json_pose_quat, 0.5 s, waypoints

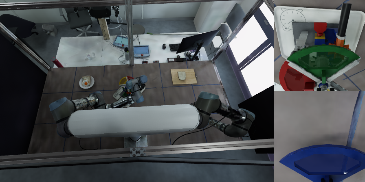R 246 -569 59, 0 50 -87, -100 -1 0, 8. L 521 14 307, 33 39 -86, -78 63 -1, 16. Camera -192 -6 1651, 42 -3 -91, -7 -100 0
{"right": {"position": [0.246, -0.569, 0.059], "rotation": [0.182, -0.686, 0.680, 0.184], "gripper": 0.008}, "left": {"position": [0.521, 0.014, 0.307], "rotation": [0.241, -0.415, 0.870, 0.110], "gripper": 0.016}}

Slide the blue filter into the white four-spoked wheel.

{"right": {"position": [0.245, -0.570, 0.079], "rotation": [0.182, -0.685, 0.681, 0.184], "gripper": 0.000}, "left": {"position": [0.521, 0.013, 0.307]}}
